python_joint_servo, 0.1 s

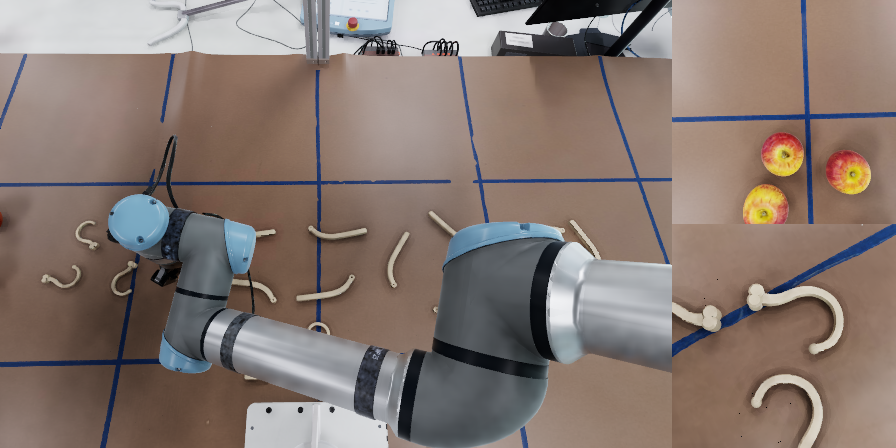R joints 18 -5 29 -62 99 18, 408 273 19, 7 13 -99, 86 -50 0, 39. L joints -94 -92 -95 -84 -137 4, 510 824 269, 5 -1 -100, -4 -100 0, 88. Camera 190 -22 798, 36 -3 -93, -3 -100 2
right.servo_j([0.321, -0.088, 0.503, -1.078, 1.727, 0.321])
right.gripper.move(0.039)
left.servo_j([-1.647, -1.599, -1.655, -1.458, -2.386, 0.078])
left.gripper.move(0.088)

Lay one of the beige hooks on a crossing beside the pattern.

right.servo_j([0.321, -0.091, 0.513, -1.086, 1.727, 0.326])
right.gripper.move(0.000)
